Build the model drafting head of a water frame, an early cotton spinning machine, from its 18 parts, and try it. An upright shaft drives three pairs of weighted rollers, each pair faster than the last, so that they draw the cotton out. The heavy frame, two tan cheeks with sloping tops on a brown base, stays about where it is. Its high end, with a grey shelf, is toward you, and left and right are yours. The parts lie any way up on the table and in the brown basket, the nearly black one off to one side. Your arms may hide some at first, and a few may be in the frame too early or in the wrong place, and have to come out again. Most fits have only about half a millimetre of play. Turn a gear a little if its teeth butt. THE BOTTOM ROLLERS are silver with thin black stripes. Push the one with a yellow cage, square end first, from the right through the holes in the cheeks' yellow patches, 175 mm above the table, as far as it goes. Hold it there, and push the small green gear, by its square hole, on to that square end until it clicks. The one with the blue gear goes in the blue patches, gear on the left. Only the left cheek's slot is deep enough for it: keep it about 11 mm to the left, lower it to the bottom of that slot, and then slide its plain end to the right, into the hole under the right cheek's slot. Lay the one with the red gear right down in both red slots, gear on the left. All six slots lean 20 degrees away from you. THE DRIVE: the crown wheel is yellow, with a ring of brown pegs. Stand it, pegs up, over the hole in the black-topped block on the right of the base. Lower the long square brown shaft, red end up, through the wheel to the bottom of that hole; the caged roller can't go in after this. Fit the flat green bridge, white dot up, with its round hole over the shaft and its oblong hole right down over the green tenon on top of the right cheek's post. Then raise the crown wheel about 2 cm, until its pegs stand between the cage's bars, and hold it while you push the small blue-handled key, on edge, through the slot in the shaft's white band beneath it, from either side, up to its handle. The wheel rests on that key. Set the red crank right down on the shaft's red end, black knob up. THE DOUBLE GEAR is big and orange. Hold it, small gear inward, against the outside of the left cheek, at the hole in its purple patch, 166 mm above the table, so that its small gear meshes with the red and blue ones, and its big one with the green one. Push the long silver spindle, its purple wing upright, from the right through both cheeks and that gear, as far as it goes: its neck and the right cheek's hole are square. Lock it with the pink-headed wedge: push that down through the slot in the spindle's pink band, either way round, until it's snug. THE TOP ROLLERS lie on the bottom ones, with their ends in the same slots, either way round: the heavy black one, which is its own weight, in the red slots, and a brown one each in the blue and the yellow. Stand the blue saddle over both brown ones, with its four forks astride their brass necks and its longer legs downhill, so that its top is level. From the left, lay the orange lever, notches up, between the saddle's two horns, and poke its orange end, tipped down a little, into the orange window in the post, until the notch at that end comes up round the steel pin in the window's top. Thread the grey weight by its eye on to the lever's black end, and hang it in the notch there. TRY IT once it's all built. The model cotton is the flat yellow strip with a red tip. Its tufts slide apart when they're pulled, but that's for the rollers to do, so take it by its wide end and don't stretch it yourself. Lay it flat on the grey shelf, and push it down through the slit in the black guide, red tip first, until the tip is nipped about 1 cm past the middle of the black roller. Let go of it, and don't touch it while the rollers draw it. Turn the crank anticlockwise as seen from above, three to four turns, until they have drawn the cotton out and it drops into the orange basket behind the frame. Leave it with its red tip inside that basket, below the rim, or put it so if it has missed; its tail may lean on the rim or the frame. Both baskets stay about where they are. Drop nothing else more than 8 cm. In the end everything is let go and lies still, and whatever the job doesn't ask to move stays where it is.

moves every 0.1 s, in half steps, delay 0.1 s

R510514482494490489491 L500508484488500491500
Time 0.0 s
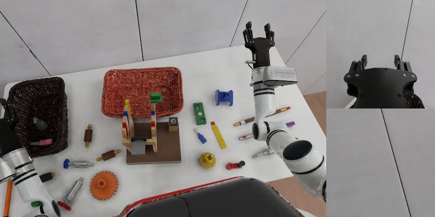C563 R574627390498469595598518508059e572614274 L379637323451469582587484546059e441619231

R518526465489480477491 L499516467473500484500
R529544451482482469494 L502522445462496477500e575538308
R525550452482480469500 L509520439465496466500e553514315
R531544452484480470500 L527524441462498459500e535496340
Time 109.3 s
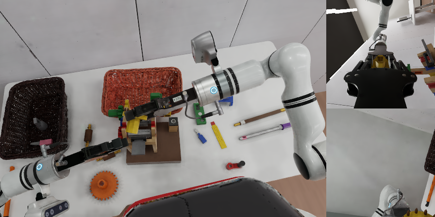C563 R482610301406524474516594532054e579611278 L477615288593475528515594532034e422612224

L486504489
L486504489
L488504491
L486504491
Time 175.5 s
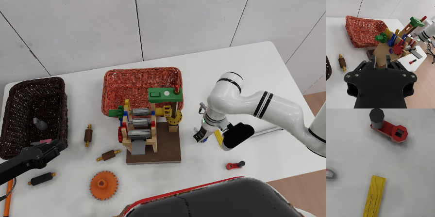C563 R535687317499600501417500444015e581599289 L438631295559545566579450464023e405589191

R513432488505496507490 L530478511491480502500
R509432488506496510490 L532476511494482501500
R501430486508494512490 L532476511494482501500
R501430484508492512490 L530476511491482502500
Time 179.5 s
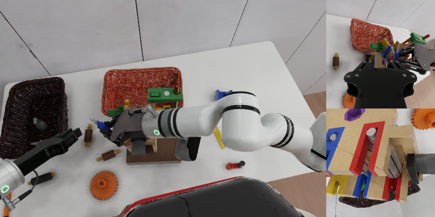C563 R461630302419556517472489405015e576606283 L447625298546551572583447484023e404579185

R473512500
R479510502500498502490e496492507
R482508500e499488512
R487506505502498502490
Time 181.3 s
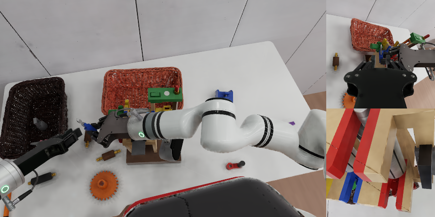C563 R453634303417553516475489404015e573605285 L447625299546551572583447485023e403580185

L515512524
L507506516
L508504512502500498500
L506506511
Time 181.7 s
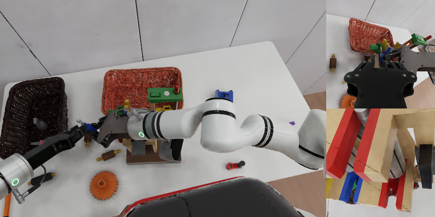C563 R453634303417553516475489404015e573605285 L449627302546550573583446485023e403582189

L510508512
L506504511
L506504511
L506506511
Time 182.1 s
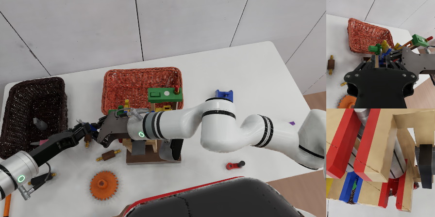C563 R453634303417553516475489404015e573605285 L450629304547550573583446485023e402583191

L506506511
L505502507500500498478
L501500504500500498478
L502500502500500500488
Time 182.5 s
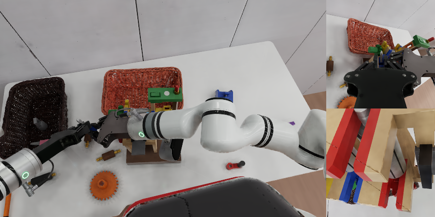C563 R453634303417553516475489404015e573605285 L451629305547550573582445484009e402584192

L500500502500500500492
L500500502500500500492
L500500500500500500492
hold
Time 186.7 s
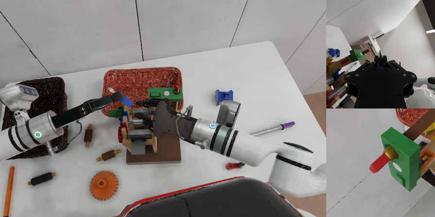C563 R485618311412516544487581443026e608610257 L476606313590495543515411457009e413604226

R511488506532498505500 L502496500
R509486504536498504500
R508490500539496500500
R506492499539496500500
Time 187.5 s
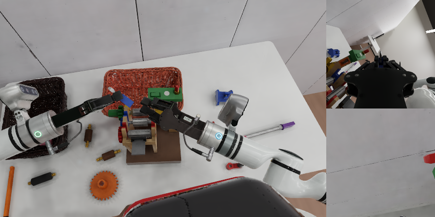C563 R488614311410490542486599494026e608612250 L477605313590495543515411457009e413604227

R502490492538494502500e500494527
R505488495534494501500
R504492491539496500500
R502490490541496501500
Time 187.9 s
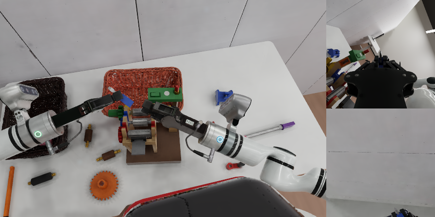C563 R489612309408479534486597521026e607612254 L477605313590495543515411457009e413604227

R498492489541496501500e490496537
R499490487540494503500e490492545
R499494494520494502500
R498496498
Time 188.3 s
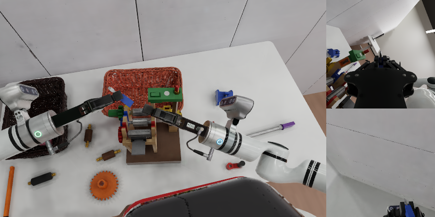C563 R489611308408471526485589543026e605612258 L477605313590495543515411456009e413604227

R498498498
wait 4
R485496503500502498500
R474492507
R470486506
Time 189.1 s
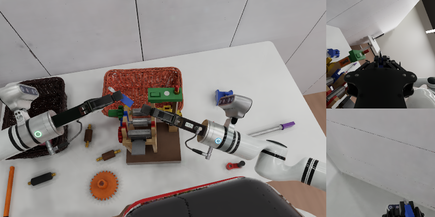C563 R486611308407473526486589543026e604611260 L477605313590495543515411456009e413604227

R483490504e494492525
R485490503e498488528
R487492505
R485490505502500500500
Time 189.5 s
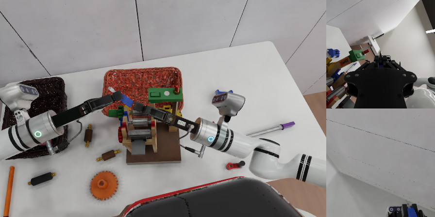C563 R483609309408472526485589543026e603611264 L477605313590495543515411456009e413604227

R487494501
R487494503e494494517
R487494505e494492519
R487494505
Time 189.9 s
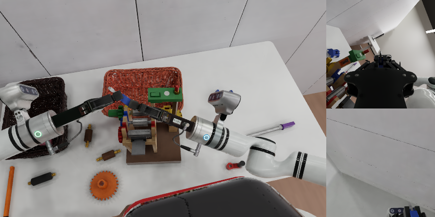C563 R480609309408472526485589544026e601611266 L477605313590495543515411456009e413604227

R493496503500500498474
R498498502500500500474
R500496502500502500484
R500500502500502500491
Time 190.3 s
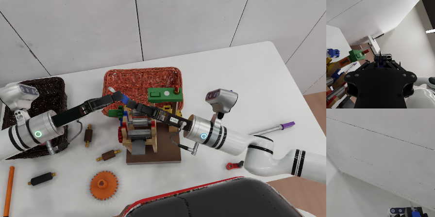C563 R479608309407472526486589544009e601610267 L477605313590495543515411456009e413604227

R500500502500502500491
R502502502500500500491
hold
hold
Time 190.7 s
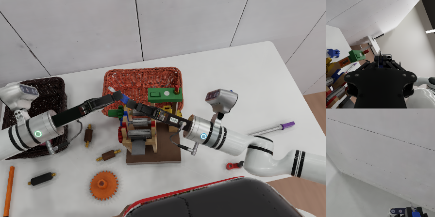C563 R479608309408472526485589544009e601610267 L477605313590494543515411456009e413604227

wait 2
L500500500500500500514
L500500500500500500512
L500500500500500500509
R498496498
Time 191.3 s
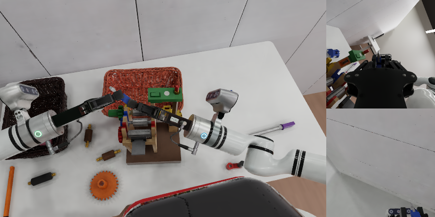C563 R480609310407473526486589544009e601610267 L477605313590494543515411456020e413604227

R498496498
R498496498
R498496498
R498496498 L477502491
L457504480
L466504486
L470504487
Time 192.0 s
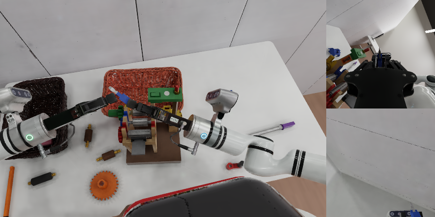C563 R479608310408472526486589544009e601610267 L471606311590494543515411457020e412603226

L469502485
L466502486
L481502492
L483500492
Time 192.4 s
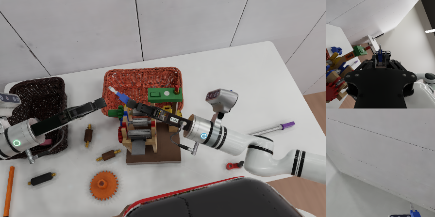C563 R479608310408472526486589544009e601610267 L466606309590494543515411457020e410602225

L483500492
L481502492
L485502493
L485500495
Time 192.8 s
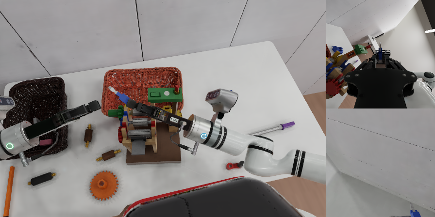C563 R479608310408472526486589544009e601610267 L463606307590494542515411457020e409601225

L485500495
L485502495
L493500496
hold
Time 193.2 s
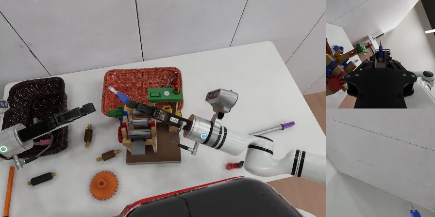C563 R479608310408472526486589544009e601610267 L461607306590495543515411457020e409600225

hold
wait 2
R523510487505502495491
R549520472510502490491
R563530465513502487491
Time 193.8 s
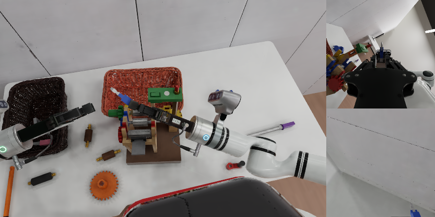C563 R483609307407474526488587547009e604609265 L461606306590494543515411457020e409600225

R542522478508502492491
R541524480508502490491
R551530472513502487491e542468485
R562538469514504483491e549462482
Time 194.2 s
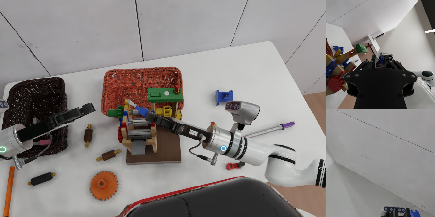C563 R493614301406479525496583555009e612605260 L461606306590494543515411457020e409600225

R540524484506502489491
R540524484508502490491
R552534479516502485491
R561544473516504481491
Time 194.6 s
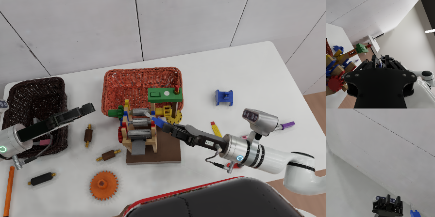C563 R502619298405485526504578562009e619600257 L461606306590494543515411457020e409600225

R562546479518504482491
R560550478519504480491e527466490
R554548485516504481491e521468497
R553548493515504481491
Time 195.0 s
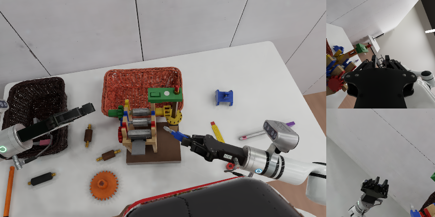C563 R513628294404493527515568572009e624595252 L461606306590494543515411457020e409600225

R554552496519504478491
R542546495516504483491
R538548502516504483491
R539556507521504478491e503492505
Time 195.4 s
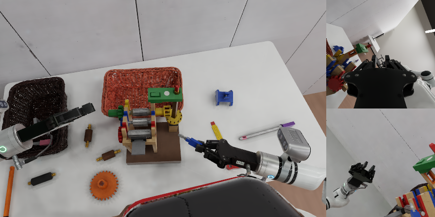C563 R522637293404502529525556579009e626592250 L461606306590494543515411457020e409600225

R529542506516504483491e504490511
R525542516516504483491
R525554524521504480491
R521546517514504483491
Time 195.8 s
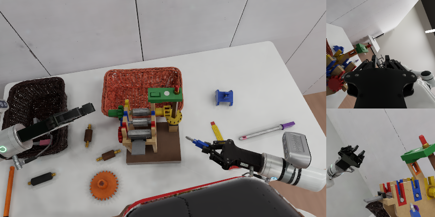C563 R528647297406511533535540585009e626592251 L461606306590494543515411457020e409600225

R512544519514502485491
R512552531521504480491
R510548529516504483491
R502542529513502487491e484516519
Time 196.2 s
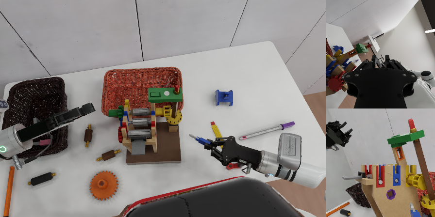C563 R530656302409518538541526588009e624595251 L461606306590494543515411457020e409600225

R500548537518502483491e480520526
R498546538516504483491
R493536531513502488491
R492528529510502492491
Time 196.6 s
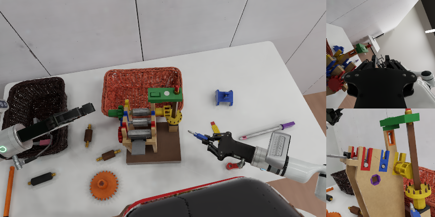C563 R530665309412523542545511589009e621599254 L461606306590494543515411456020e409600225

R490522525508500492491
R492518519506500493491
R496516518505500495491
R495514513505500497491
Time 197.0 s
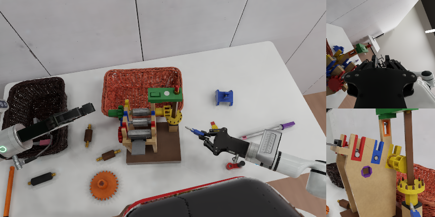C563 R529668313413525543546505589009e618602255 L461606306590494543515411456020e409600225

R495510511505500497491
R496508509503500497491
R498510510503502495491
R498510510505502495491
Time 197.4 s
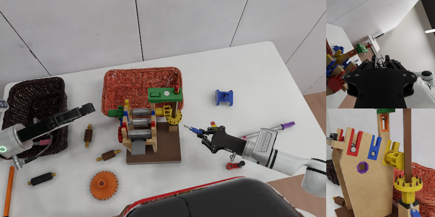C563 R528670316414526545546501589009e616603256 L461606306590494543515411456020e409600225

R497506503e495500511
R500504502e497498514
hold
R503500503
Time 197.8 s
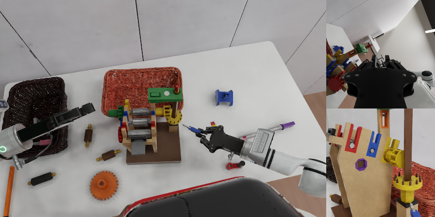C563 R527671316415526545547500588009e616603257 L461606306590494543515411456020e409600225

R504502501
R504502501
hold
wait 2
L529494500503504503540
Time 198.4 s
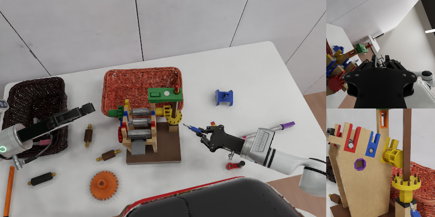C563 R528671316415526545547500588009e616603258 L461606306590494543515411456020e409600225

L558490498507508508540
L575490496508510510528
L550496497505508507509
L550498497507510508500
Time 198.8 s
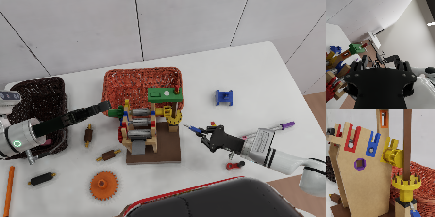C563 R528671316415526545547500588009e616603258 L472604306593497537517415451059e410601225

L564500498512512511500
L579498495513516513500
L550500497508510508500
L550502495510512510500e515506526
